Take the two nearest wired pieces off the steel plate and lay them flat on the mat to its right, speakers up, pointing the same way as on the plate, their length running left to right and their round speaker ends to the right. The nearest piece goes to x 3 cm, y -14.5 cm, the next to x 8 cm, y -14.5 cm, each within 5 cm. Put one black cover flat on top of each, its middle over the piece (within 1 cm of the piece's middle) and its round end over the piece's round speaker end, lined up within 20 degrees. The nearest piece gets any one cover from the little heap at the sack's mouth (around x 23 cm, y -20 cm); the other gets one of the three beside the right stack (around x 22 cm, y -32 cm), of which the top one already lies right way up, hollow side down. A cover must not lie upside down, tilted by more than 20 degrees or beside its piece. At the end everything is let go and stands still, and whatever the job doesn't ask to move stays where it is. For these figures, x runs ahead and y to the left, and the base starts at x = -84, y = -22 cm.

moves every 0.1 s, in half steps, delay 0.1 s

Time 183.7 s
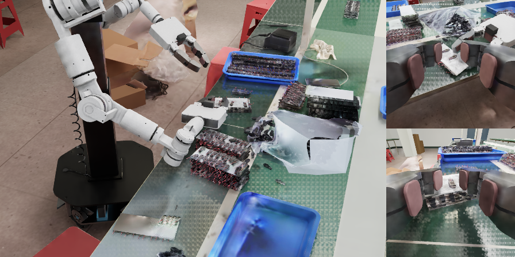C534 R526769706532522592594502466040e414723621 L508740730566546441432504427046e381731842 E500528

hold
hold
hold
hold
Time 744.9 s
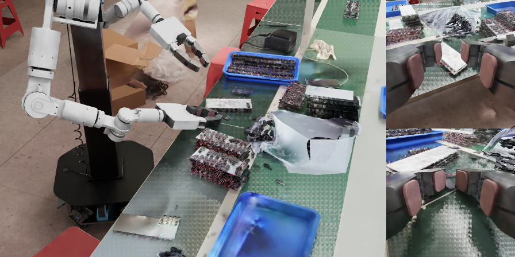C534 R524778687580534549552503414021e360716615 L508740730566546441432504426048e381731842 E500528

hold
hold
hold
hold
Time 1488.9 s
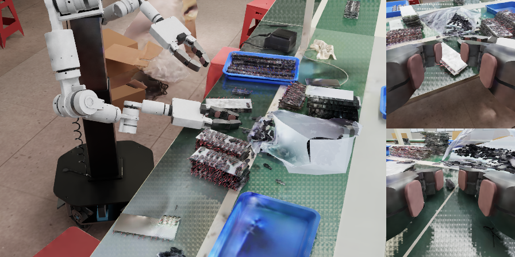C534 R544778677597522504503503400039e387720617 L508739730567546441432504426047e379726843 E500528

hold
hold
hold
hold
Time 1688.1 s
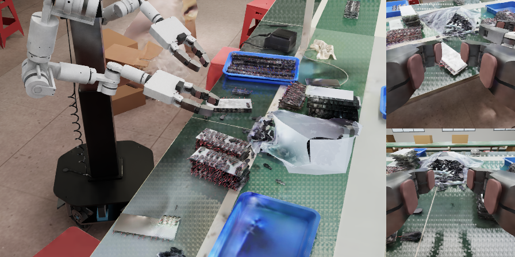C534 R518753667591524466465503407071e345711667 L508739730566546441432504426046e379726843 E500528

hold
hold
hold
hold
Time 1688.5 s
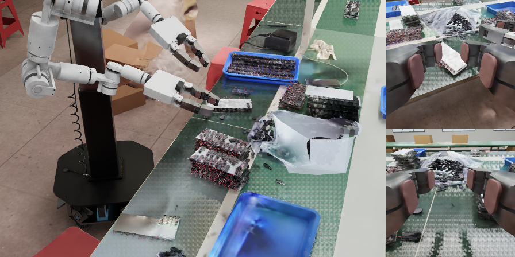C534 R518753667591524466465503407071e345711667 L508739730566546441432504426045e379726843 E500528

hold
hold
hold
hold
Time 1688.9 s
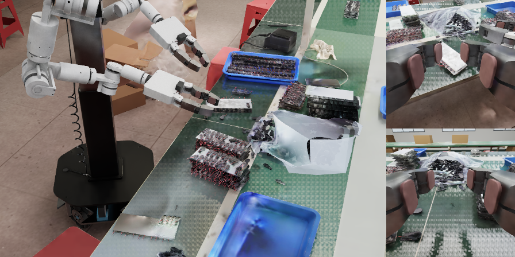C534 R518753667591524466465503407071e345711667 L508739730566546441432504426045e379726843 E500528

hold
R502510496500498502481
R507522493502500502481
R507526491
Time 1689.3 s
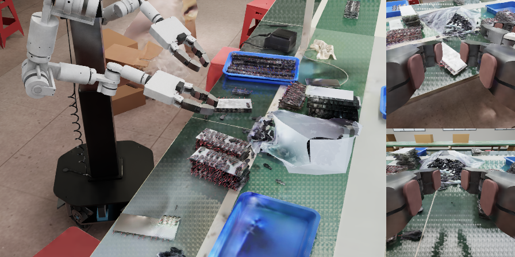C534 R518754667591524467465503406051e346712666 L508739730566546441432504426045e379726843 E500528

R507520493
R506520497500502500482
R506526499500502502482
R508528501
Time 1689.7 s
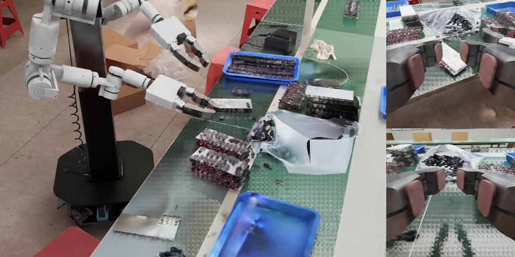C534 R519760666591525466464503407033e348713665 L508739730566546441432504426045e379726843 E500528

R506520501
R506518501500502500481
R506524499500504500482
R506528499
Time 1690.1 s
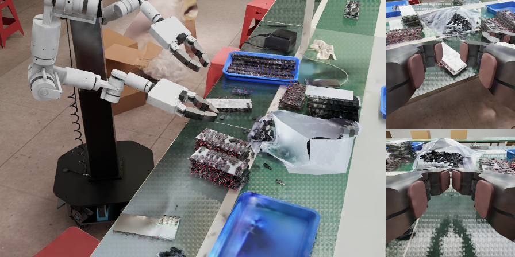C534 R521765665590526465463503407015e351715666 L508739730566546441432504426045e379726843 E500528

R506522501502502502500
R506520503
R504524501e519512490
R504528501e522512489
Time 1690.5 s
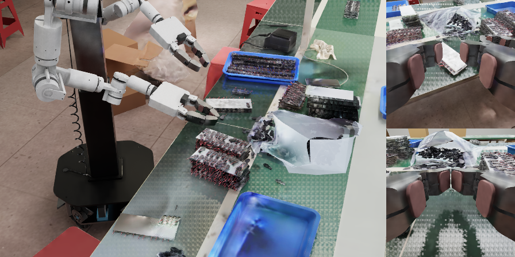C534 R521770665589527464461503408015e354716667 L508739730566546441432504426045e379726843 E500528

R508526503500502500500
R506526503
R504514502
R504510499
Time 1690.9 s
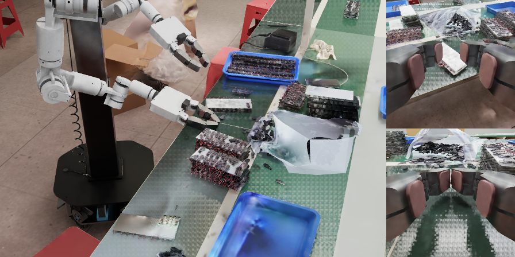C534 R522775665589527462460503408015e358718666 L508739730566546441432504426046e379726843 E500528

R505510495
R507510495
R509508495
R511504493
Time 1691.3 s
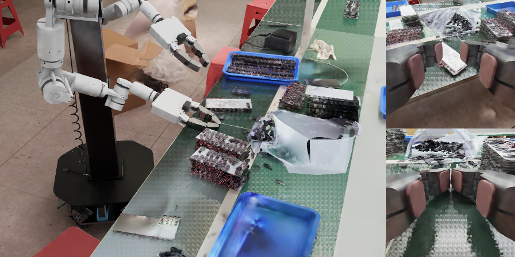C534 R523777665589527463460504408015e360719666 L508739730566546441432504426046e379726843 E500528

R513500492
R513500494
R509500495
R508500497
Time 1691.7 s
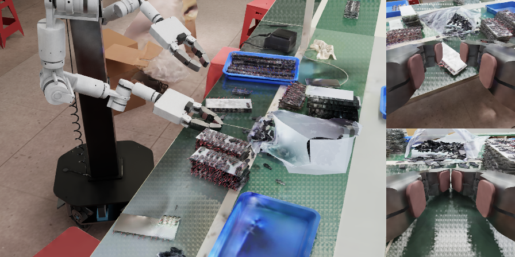C534 R526777664589527463460504408015e361720665 L508739730566546441432504426046e379726843 E500528

R511500495
R511500495e511506491
R511500495e511506491
R510500497
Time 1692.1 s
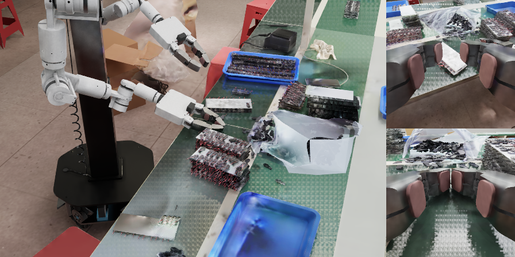C534 R528778662589527462460504408015e363720665 L508739730566546441432504426046e379726843 E500528

R508498497
R504500499
R504500499
R506500499
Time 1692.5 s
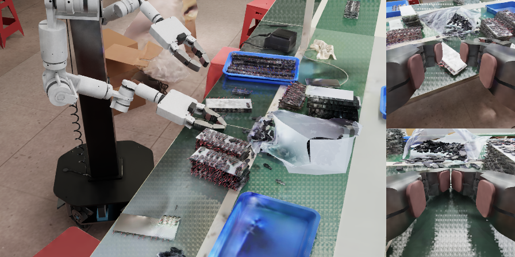C534 R529778663589527463460504408015e364721664 L508739730566546441432504426046e379726843 E500528

R506498499
R504498499
R504500499
R506500499
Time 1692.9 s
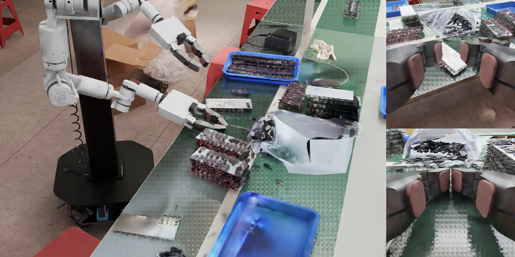C534 R530778662589527463460504408015e365721664 L508739730566546441432504426047e379726843 E500528

R506500499
R504500499
R504500497
hold
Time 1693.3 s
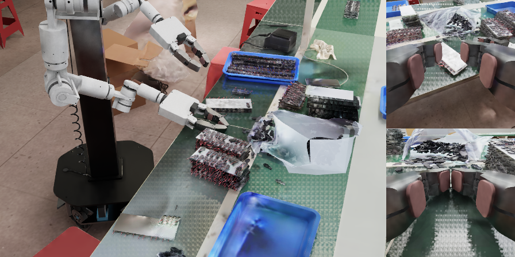C534 R531778662589527463460504408015e365721664 L508739730566546441432504426047e379726843 E500528

R502500498
R504500499
R504498499
R504498499
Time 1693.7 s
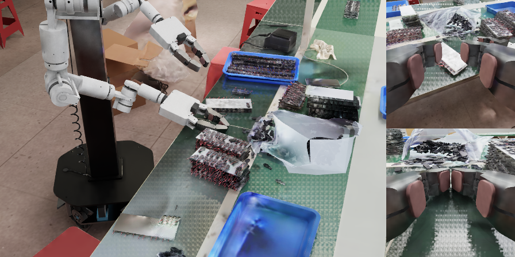C534 R532778662589527463460504408015e366721664 L508739730566546441432504426047e379726843 E500528

hold
hold
hold
hold
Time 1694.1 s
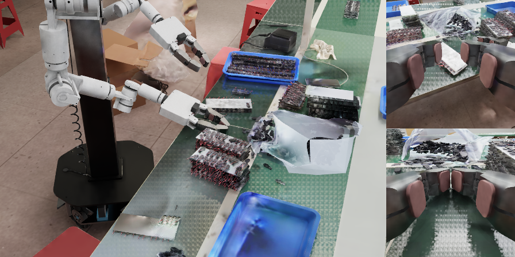C534 R532777662589527463460504408015e366721664 L508739730566546441432504426048e379726843 E500528

hold
hold
hold
hold
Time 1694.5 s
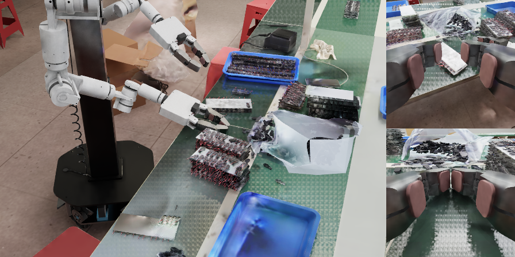C534 R532777662589527463460504408015e366721664 L508739730566546441432504426048e379726843 E500528

hold
hold
hold
hold
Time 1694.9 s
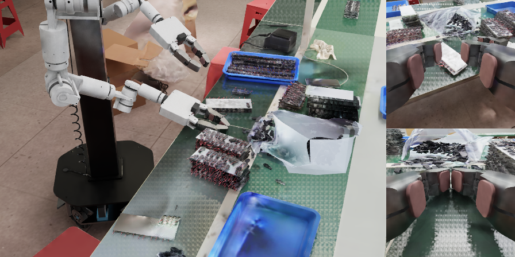C534 R532777662589527463460504408015e366721664 L508739730566546441432504426048e379726843 E500528

hold
hold
hold
hold
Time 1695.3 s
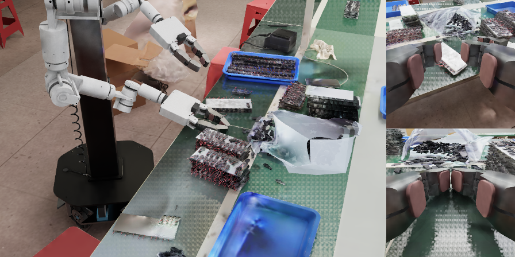C534 R532777662589527463460504408015e366721664 L508739730566546441432504426048e379726843 E500528

hold
hold
hold
hold
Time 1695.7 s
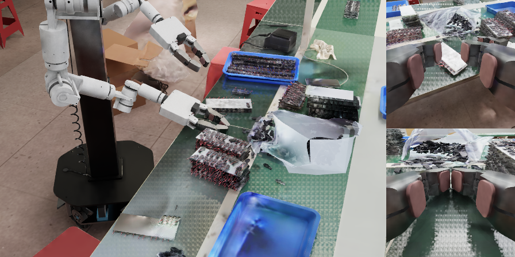C534 R532777662589527463460504408015e366721664 L508739730566546441432504426047e379726843 E500528

hold
hold
hold
hold
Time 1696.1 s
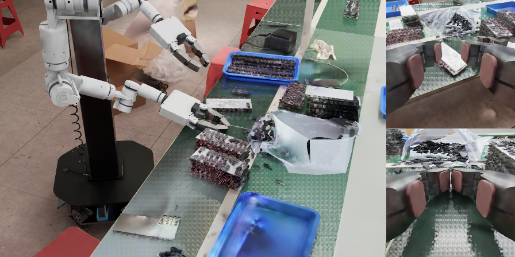C534 R532777662589527463460504408015e366721664 L508739730566546441432504426047e379726843 E500528

hold
hold
hold
hold
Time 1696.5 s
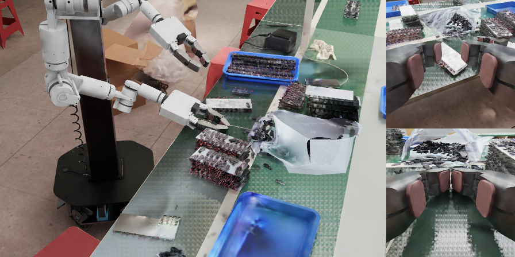C534 R532777662589527463460504408015e366721664 L508739730566546441432504426047e379726843 E500528

hold
hold
hold
hold
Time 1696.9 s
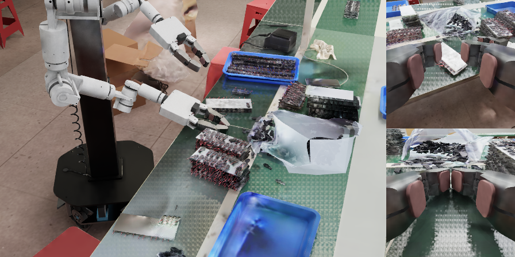C534 R532777662589527463460504408015e366721664 L508739730566546441432504426047e379726843 E500528

hold
hold
hold
hold
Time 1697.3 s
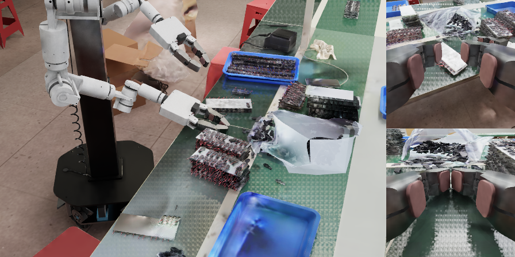C534 R532777662589527463460504408015e366721664 L508739730566546441432504426046e379726843 E500528

hold
R498496502
R496492503
R496486503
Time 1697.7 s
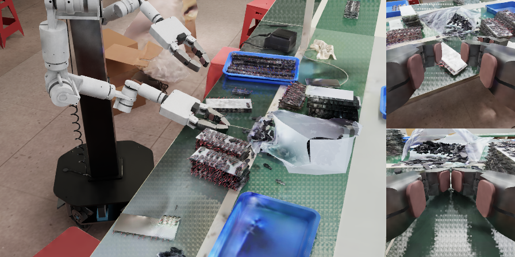C534 R532777661589527463461504408015e366721664 L508739730566546441432504426046e379726843 E500528

R496480503
R494474503500500502511
R492474503500500502511
R490474503
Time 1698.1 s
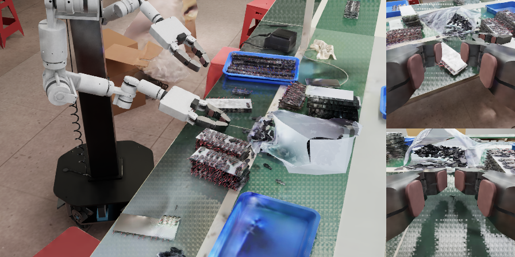C534 R532772662589527463461503408024e363720666 L508739730566546441432504426046e379726843 E500528

R490474503
R492482503
R489482505500500498525
R487480506500498498523
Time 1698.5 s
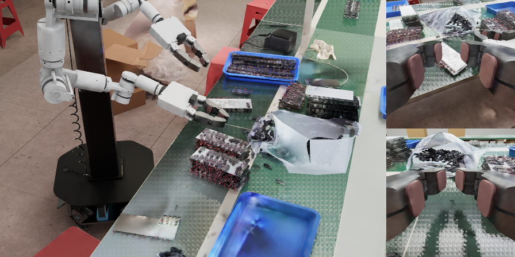C534 R530768662589527463461503408026e361719667 L508739730566546441432504426047e379726843 E500528

R485478506500498500508
R483478506
R483478506e485496490
R483478506500498498500e486496486
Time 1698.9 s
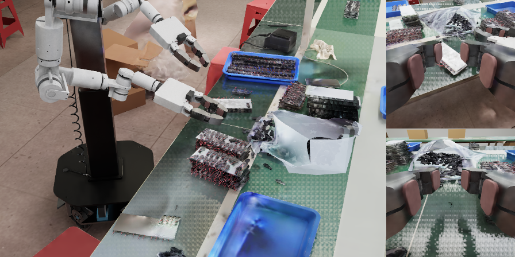C534 R526763663589527463461503408049e356717667 L508739730566546441432504426045e379726843 E500528

R485476508
R487486504
R485486504500498498522
R479484503498498498522
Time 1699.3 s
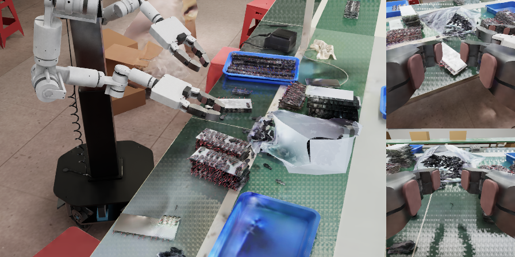C534 R524758665590525464462504407056e353716666 L508739730566546441432504426045e379726843 E500528

R475484503498498500507
R477484505
R477484505500498498500
R477484505500496498500e479492475
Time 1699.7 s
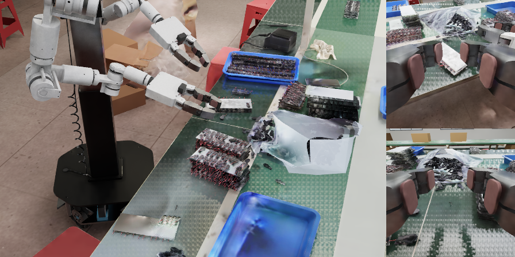C534 R519755665590525465463504407071e349714664 L508739730566546441432504426045e379726843 E500528

R475486503
R484490502
R494498501
hold
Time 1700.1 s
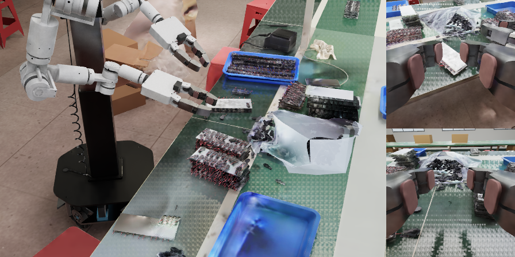C534 R515752666591524467465504407071e345712661 L508739730566546441432504426045e379726843 E500528

hold
hold
hold
hold
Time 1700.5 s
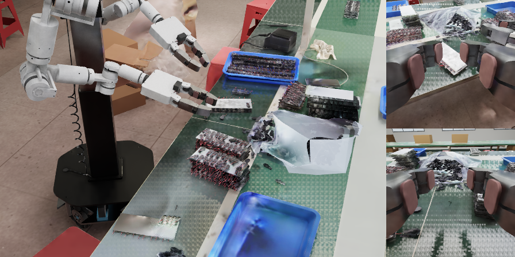C534 R515752666591524467465504407071e345712661 L508739730566546441432504426045e379726843 E500528

hold
hold
hold
hold
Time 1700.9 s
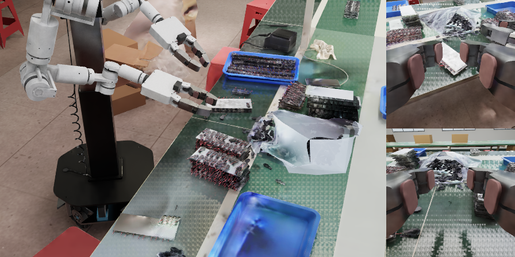C534 R515752666591524467465504407071e345712661 L508739730566546441432504426045e379726843 E500528

hold
hold
hold
hold
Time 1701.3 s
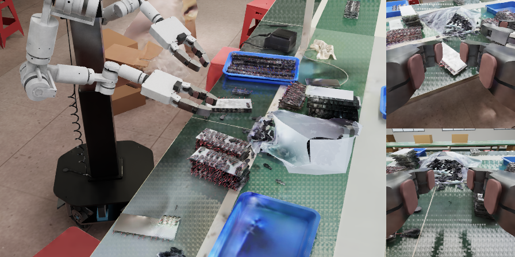C534 R515752666591524467465504407071e345712661 L508739730566546441432504426046e379726843 E500528

hold
hold
hold
hold
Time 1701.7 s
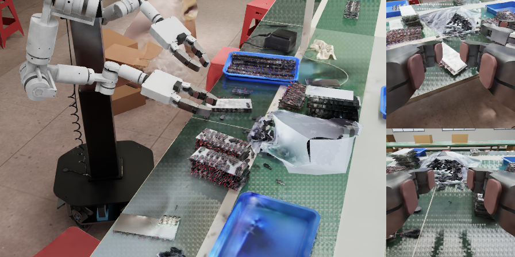C534 R515752666591524467465504407071e345712661 L508739730566546441432504426046e379726843 E500528

hold
hold
hold
hold
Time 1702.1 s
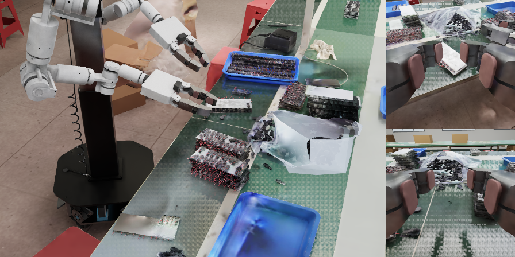C534 R515752666591524467465504407071e345712661 L508739730566546441432504426046e379726843 E500528

hold
hold
hold
hold
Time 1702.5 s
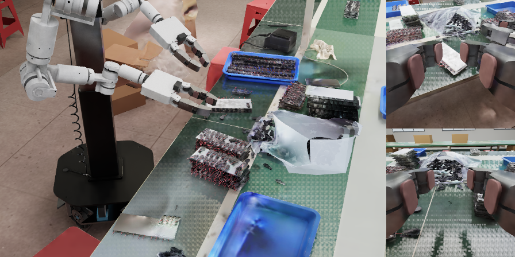C534 R515752666591524467465504407071e345712661 L508739730566546441432504426046e379726843 E500528

hold
hold
hold
hold
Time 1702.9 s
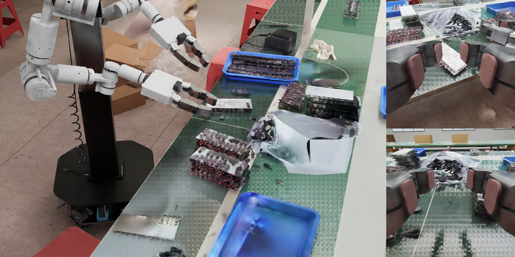C534 R515752666591524467465504407071e345712661 L508739730566546441432504426047e379726843 E500528

hold
hold
hold
hold
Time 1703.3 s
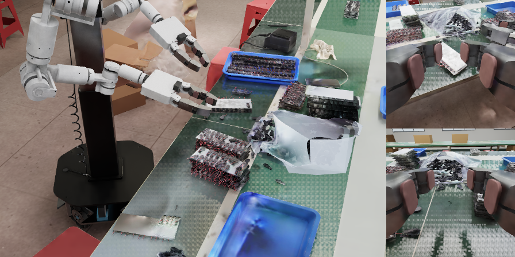C534 R515752666591524467465504407071e345712661 L508739730566546441432504426047e379726843 E500528

hold
hold
hold
hold
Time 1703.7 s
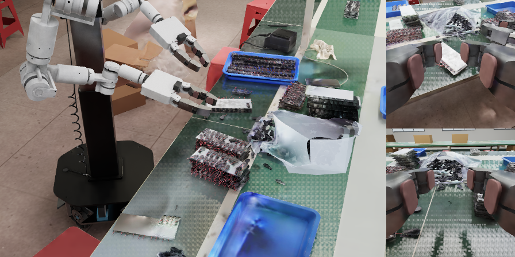C534 R515752666591524467465504407071e345712661 L508739730566546441432504426047e379726843 E500528

hold
hold
hold
hold
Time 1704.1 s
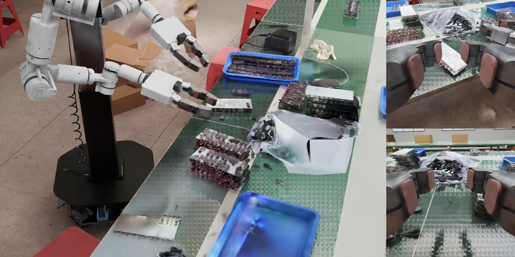C534 R515752666591524467465504407071e345712661 L508739730566546441432504426048e379726843 E500528

hold
hold
hold
hold
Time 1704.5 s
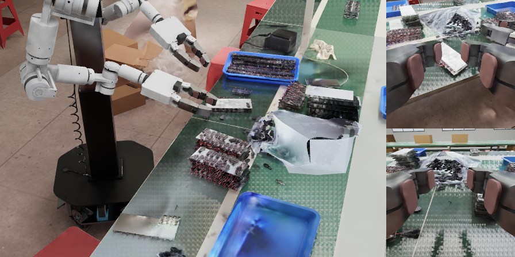C534 R515752666591524467465504407071e345712661 L508739730566546441432504426048e379726843 E500528

hold
hold
hold
hold
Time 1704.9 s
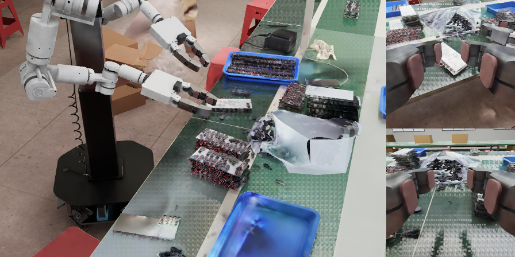C534 R515752666591524467465504407071e345712661 L508739730566546441432504426048e379726843 E500528

hold
hold
hold
hold
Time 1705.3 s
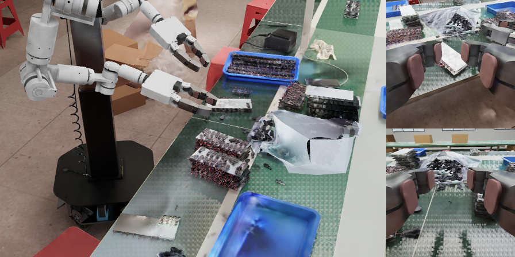C534 R515752666591524467465504407071e345712661 L508739730566546441432504426048e379726843 E500528

hold
hold
hold
hold
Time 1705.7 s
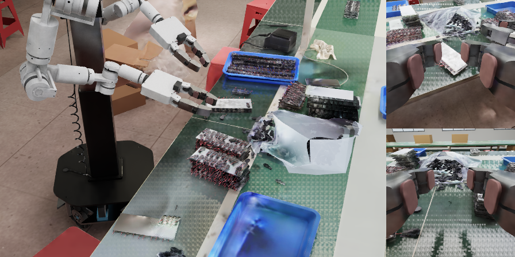C534 R515752666591524467465504407071e345712661 L508739730566546441432504426047e379726843 E500528

hold
hold
hold
hold
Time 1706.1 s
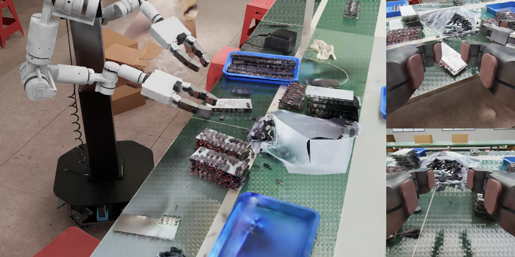C534 R515752666591524467465504407071e345712661 L508739730566546441432504426047e379726843 E500528

hold
hold
hold
hold
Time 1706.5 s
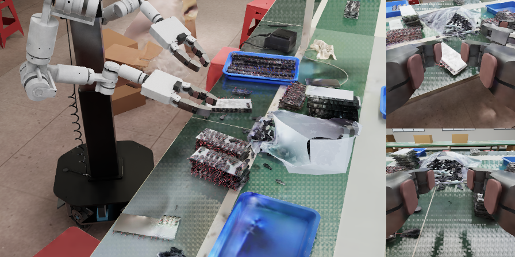C534 R515752666591524467465504407071e345712661 L508739730566546441432504426047e379726843 E500528

hold
hold
hold
hold
